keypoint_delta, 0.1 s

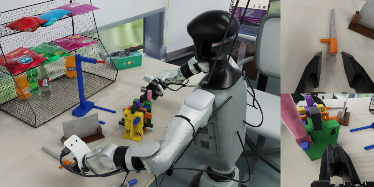R 4 639 1056, -62 35 -70, -74 0 67, 3. L -216 683 757, -61 60 53, 57 -13 81, 35. Camera 710, 0 49 87, 100 0 0

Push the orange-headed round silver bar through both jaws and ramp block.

R500500500496500503503500496 L495509505500502495505501503
